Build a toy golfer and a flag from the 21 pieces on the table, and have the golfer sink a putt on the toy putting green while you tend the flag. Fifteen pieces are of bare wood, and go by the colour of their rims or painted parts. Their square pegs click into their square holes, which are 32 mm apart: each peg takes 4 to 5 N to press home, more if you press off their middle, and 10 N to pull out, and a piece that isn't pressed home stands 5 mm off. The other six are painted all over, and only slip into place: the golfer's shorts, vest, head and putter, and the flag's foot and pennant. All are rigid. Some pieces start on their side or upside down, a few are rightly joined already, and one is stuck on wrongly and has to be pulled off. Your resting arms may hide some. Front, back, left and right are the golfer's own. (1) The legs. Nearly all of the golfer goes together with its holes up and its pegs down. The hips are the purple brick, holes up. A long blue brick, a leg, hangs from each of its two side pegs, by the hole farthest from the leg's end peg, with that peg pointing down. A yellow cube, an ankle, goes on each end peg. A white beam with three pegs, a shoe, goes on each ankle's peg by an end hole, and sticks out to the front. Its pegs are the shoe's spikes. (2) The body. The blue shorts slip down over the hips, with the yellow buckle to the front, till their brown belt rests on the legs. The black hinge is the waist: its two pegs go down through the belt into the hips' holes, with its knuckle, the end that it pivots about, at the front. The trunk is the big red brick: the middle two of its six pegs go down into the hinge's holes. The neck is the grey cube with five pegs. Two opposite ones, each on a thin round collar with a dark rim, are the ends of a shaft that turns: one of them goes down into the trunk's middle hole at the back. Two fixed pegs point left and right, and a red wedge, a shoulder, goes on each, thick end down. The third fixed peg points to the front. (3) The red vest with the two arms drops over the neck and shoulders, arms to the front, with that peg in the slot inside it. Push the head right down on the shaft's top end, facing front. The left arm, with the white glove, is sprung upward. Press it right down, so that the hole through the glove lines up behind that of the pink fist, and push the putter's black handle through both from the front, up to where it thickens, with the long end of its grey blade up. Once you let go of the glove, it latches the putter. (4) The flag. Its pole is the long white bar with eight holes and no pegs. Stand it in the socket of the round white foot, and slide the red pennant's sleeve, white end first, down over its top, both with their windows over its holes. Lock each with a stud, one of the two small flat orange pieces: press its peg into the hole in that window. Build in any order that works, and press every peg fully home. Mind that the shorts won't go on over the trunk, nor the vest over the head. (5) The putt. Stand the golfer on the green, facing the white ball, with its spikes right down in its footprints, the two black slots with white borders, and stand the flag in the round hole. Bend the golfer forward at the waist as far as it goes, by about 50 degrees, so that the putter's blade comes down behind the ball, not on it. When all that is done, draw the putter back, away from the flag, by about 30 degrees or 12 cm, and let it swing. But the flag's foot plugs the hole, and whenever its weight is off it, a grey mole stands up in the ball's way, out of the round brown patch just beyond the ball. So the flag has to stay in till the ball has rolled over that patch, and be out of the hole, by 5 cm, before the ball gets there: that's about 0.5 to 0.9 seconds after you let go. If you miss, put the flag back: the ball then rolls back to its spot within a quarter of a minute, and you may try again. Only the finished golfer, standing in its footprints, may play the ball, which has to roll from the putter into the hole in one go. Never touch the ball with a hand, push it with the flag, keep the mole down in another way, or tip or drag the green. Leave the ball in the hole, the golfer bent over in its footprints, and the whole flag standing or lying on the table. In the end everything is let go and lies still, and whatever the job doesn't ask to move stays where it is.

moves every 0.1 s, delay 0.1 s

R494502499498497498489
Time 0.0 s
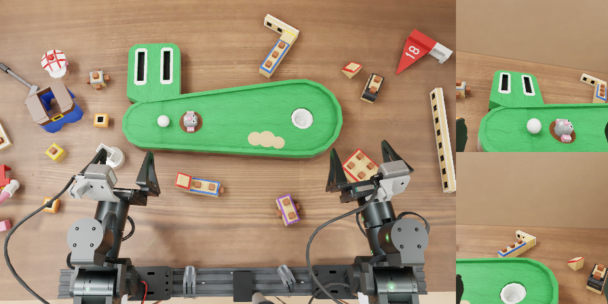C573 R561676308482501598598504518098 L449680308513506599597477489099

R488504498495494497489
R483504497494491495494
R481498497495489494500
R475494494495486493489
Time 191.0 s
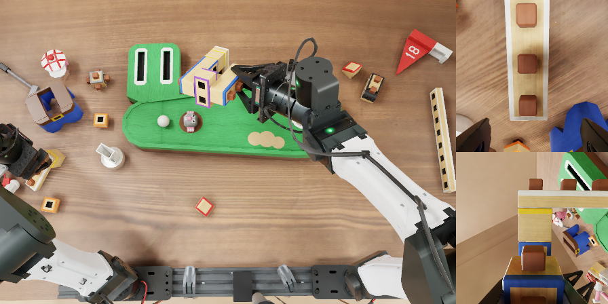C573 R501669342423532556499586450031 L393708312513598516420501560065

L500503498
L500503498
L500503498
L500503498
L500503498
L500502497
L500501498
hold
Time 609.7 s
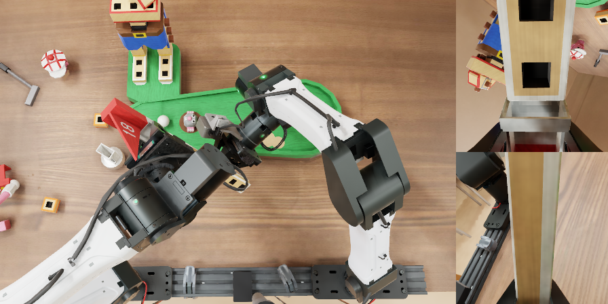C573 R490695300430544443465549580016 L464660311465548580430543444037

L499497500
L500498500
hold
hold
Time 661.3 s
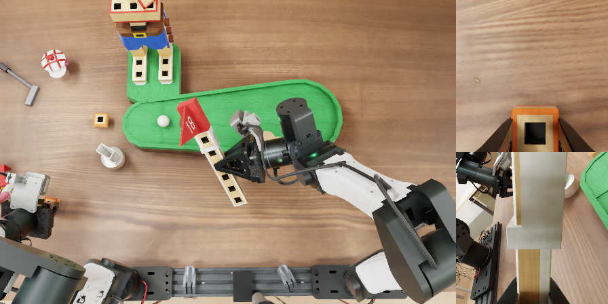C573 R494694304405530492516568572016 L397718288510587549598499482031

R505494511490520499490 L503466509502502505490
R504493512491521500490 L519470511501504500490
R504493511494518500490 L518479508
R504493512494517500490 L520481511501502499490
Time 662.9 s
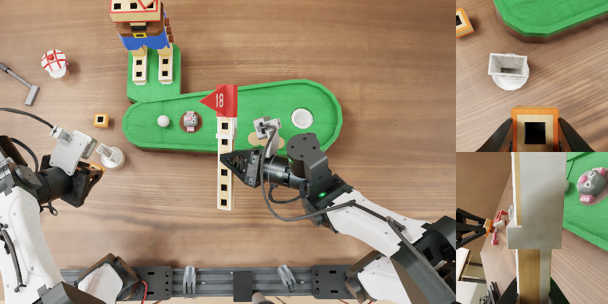C573 R496693307411532533544583536016 L432695302534584542588487454031

R508491514498518501490 L532484511499502494490
R508491514498519501490 L538482513498504493490
R509493514499516501490 L527485510499501495490
R509495514498517501490 L527487511498501494490
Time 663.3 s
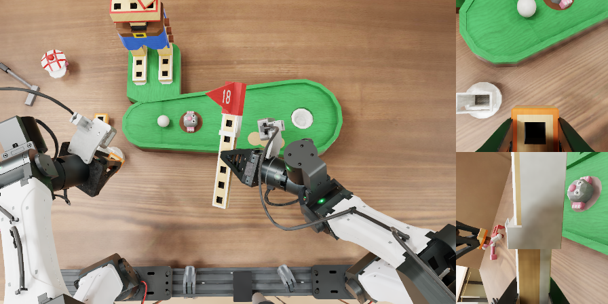C573 R497693309416533542547584527016 L443690306542583538583483447031

R510494514498518501490 L531489513497502494490
R510493513498519501490 L537487516497504493490
R510492513499517501490 L527491512497502494490
R510494514499517501490 L527491513498501494490
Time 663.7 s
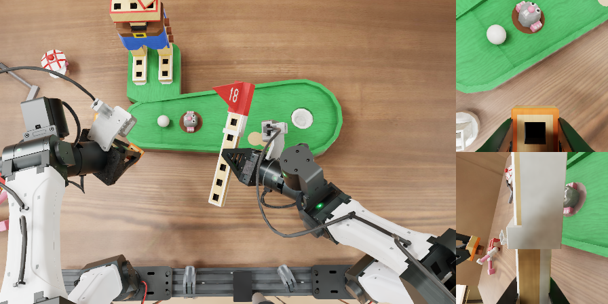C573 R498693310421536550550585518016 L454687310549581532577476441031

R510496514499518501490 L531490515499503494490
R510497514498519501490 L538488517499505494490
R510497513499517501490 L529491513499503495490
R511499515498518500490 L530492512498502494490
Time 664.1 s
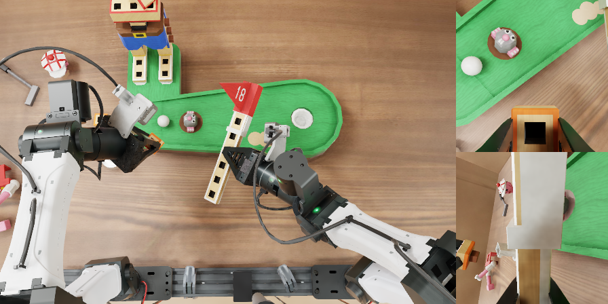C573 R498694311427538557551586508016 L464684314555579527571473435031

R510501516498519500490 L533492513498503494490
R509503516497520500490 L540491515498505493490
R508502516499517500490 L530493512498503495490
R508498518499518501490 L530493512498504495490
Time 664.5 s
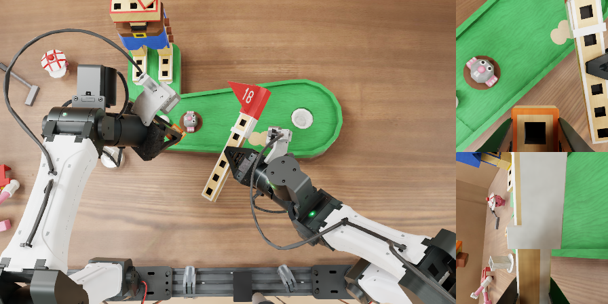C573 R499697312435542563552585497016 L476683318561576522564468431031

R507495519500519502490 L534492513498505494490
R506492519500520503490 L540491516499506493490
R505489519501518503490 L531493511498504494490
R506488519501518503490 L531492511498504495490
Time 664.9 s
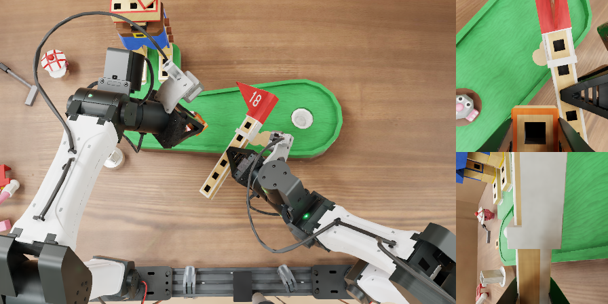C573 R500700313443545569551585487016 L487681322567573516557464426031

R506490519501518503490 L534491513498505494490
R506493518500519502490 L541491515498507494490
R506491517501517502490 L531494511498505495490
R505488516502516503490 L532494510498505495490
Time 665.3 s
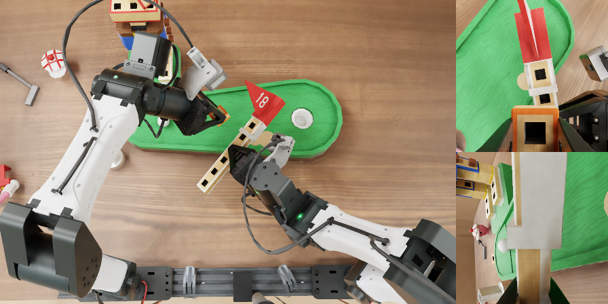C573 R501702314451548573549584478016 L498679327571570509548460422031

R505485516503515503490 L532492511498505495490
R504485515503514502490 L533493511498505495490
R504485515503512502490 L528495508498504495490
R503485514504511502490 L520496505498503496490
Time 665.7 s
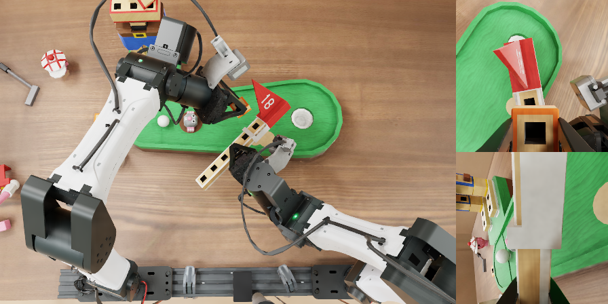C573 R502702315456549576547584473016 L507678330574567504542458419031

R502480514505510502490 L512496503498501497490
R501477514505509502490 L507497501
R500474514505508503490 L504498500
R500473513506508504490 L503499500
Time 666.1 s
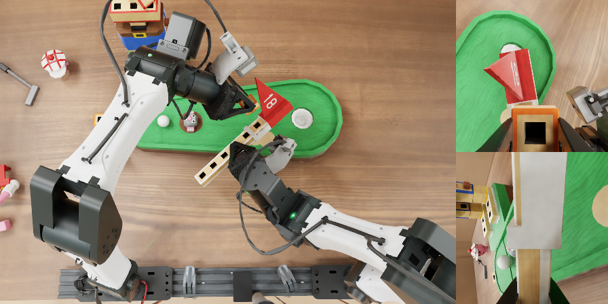C573 R502701316460549577545584470016 L510677331576565501539456419031

R500472513506507504490 L503499500
R499470513506506503490 L503499500
R499468513507506503490 L502499500
R498465513507506504490 L502499500
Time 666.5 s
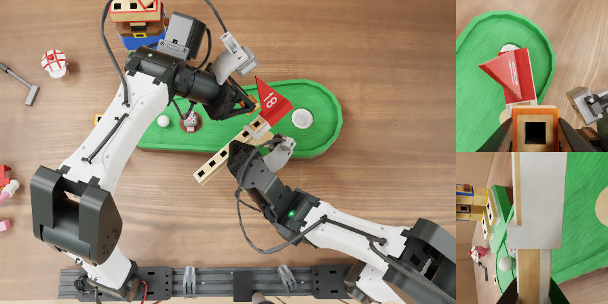C573 R501700317460550577545584469016 L510677331576565501539456419031

R499468512507506504490 L502499500
R500471512507506504490 L502499501
R501474511507506503490 L502499501
R501475511507506503490 L502499500
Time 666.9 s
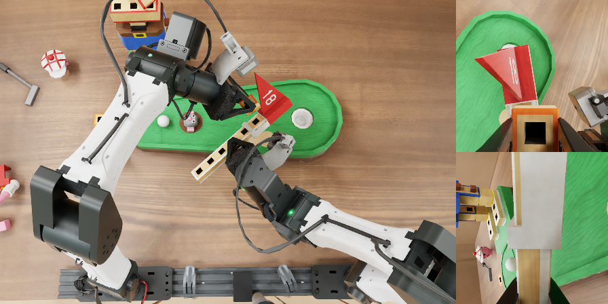C573 R501698317461549578544584469016 L510677331576565501539456419031

R501475511507505503490 L502499500
R501476511506505503490 L502500500
R501476511506505503490
R501475511506505503490
R501475511506505503490
R501475511506505503490
R501475511507505503490
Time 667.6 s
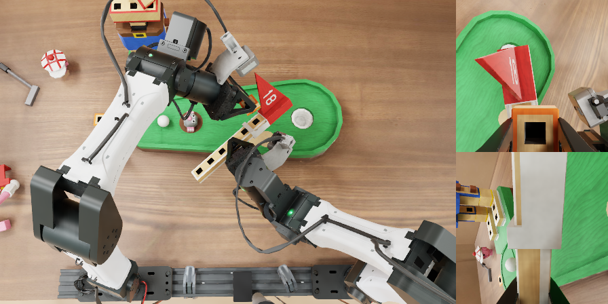C573 R501698317461549578544584469016 L511677331576565501539456419031

R501475511507505503490
R502479509506505503490
R502483508505504502490
R502483508505504502490
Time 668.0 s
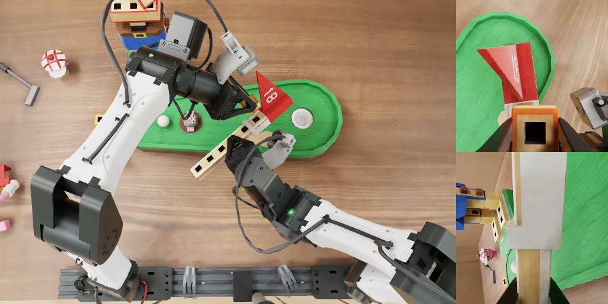C573 R501696318461547579543585470016 L511677331576565501539455420031

R501483508505504502490
R501483508505504502490
R501483508505504502490
R501483508504504502490
R501483507504504502490
R501486506504503502490
R502491504503503501490
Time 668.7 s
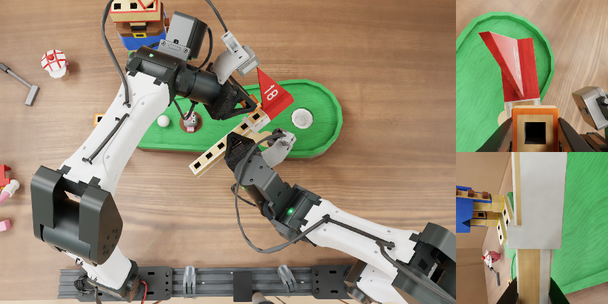C573 R500694319462545581541586471016 L511677331576565501539455420031

R502493504502502501490
R502493504502502501490
R502493503
R502493503502502501490
R501491503503503500490
R501488503504504498490
R500486503505504498490
R500485504506505497490
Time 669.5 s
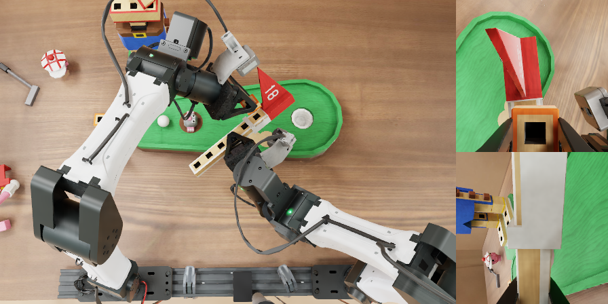C573 R500693319463545582542586472016 L511677331576565501539455420031

R501485503506505497490
R502486503506505496490
R503489504505504496490
R503490504504504497490
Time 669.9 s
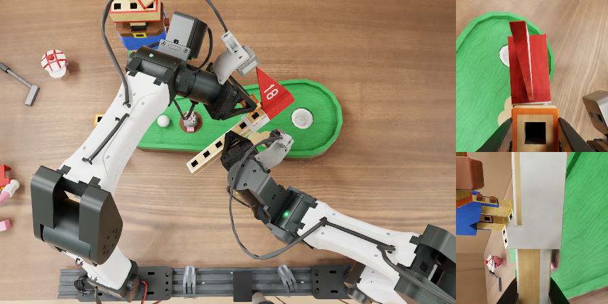C573 R500691319466543584543586473016 L511677331576565501539455420031

R503492504504503498490
R502493503503502498490
R502494503503502499490
R501494503503502499490
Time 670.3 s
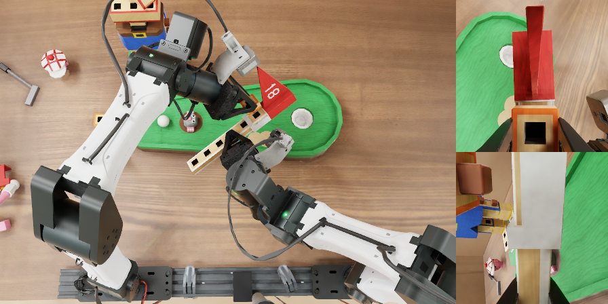C573 R500691319468542585544586474016 L511677331576565501539455420031

R501494503502502499490
R501494503
R501494503
R501494503
R501494503
R501494503
R501494503
R501494503
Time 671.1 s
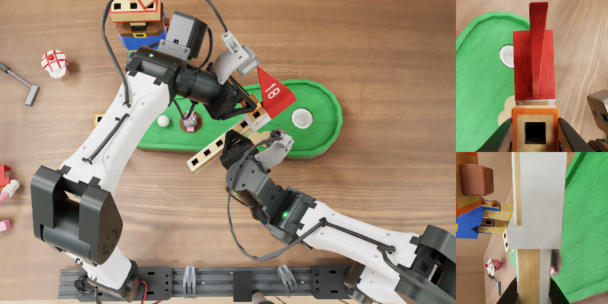C573 R500690319468542585544586474016 L511677331576565501539455420031

R501495502
R501497501
hold
hold
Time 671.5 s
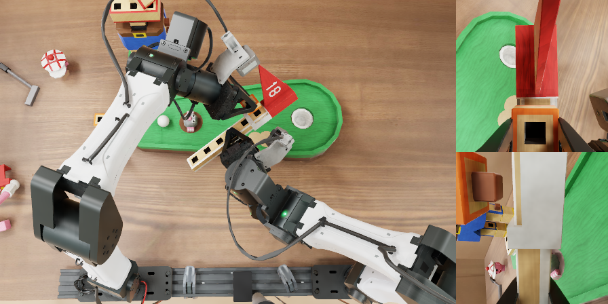C573 R500689320470541586544586474016 L511677331576565501539455420031

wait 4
R499501501
R498502502499500499490
R498502502
R498503501
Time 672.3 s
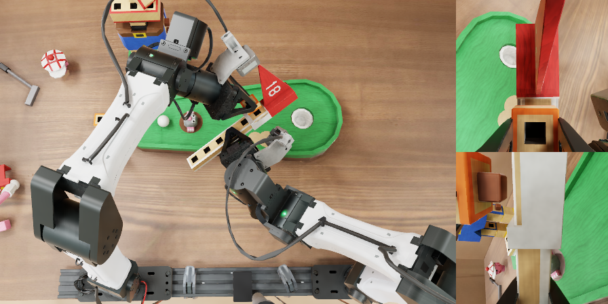C573 R500688320470541586544586475016 L511677331576565501539455420031

R500505501
R500506500
R500506500
R500506500
R500506500
R500506500
R500506500
R500505500
R500505500
R500505500
R500505500
R500505500
R500505500
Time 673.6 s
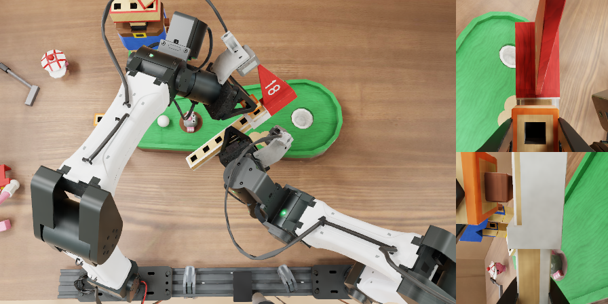C573 R500688320470541586544586474016 L511677331576565501539455420031

R500504500
R500502500
hold
hold
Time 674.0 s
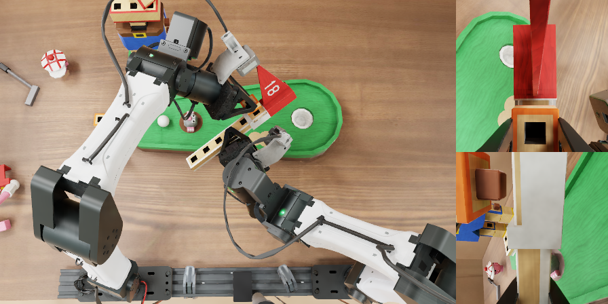C573 R500689320470542586545585474016 L511677331576565501539455420031

hold
R499498501
R498495503
R497492503
R496491503
R497494502
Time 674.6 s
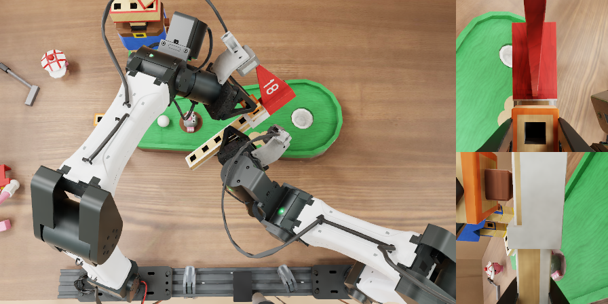C573 R499688320470542586546585474016 L511677331576565501539455420031

R499496502
R499496502
R499496501
R499496501
R499496502
R499496501
R499496501
R499496502
R499496502
R499496501
R499496501
R499496502
R499496502
R499496501
R499496501
R499496501
R499496502
R499496502
R499496501
R499496501
R499496501
R499496501
R499496501
R499496501
R499496502501501501490
R499495502
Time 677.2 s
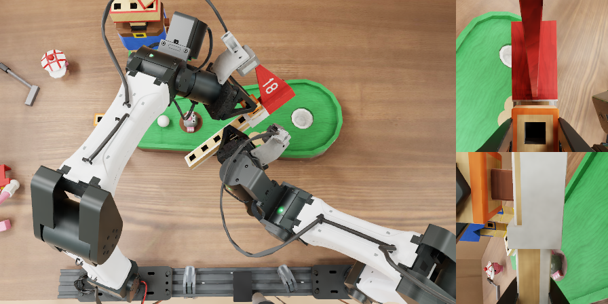C573 R499688320471543585546585473016 L511677331576565501539455420031

R499495503501502500490
R500495503
R500495503502503500490
R500494503502502501490
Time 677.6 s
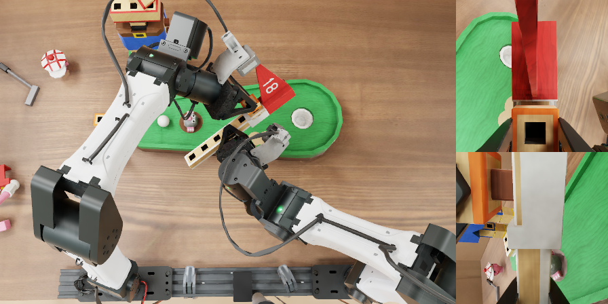C573 R499688321471543585546584472016 L511677331576565502539455420031

R500494503
R500494502
R499494502
R498495501
R498495501
R499495501
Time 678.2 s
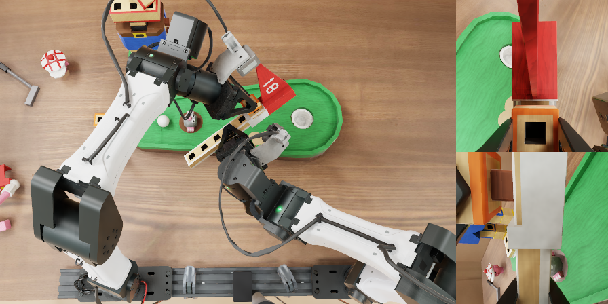C573 R499688321472543586545585472016 L511677331576565502539455420031

R499495501
R499495501
R498495501
R498495501
R499495501
R499495501
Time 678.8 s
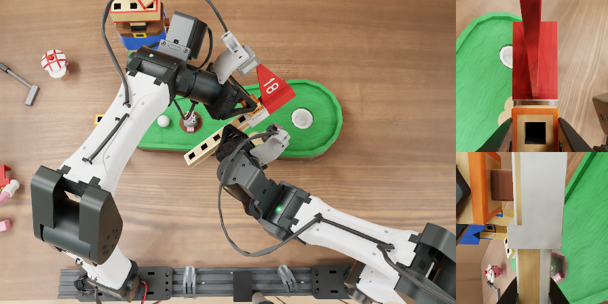C573 R499688321472543586545585472016 L511677331576564501539455420031

R499495501
R498495501
R498495501
R498495501
R499495501
R499495501
R498495501
R498495501
R499495501
R498495501
R498495501
R498495501
R498495501
R499495501
R499495501
R499495501
R499496501
R497497500500499501490
R496498499
R495498498500498501490
R495498498500497501490
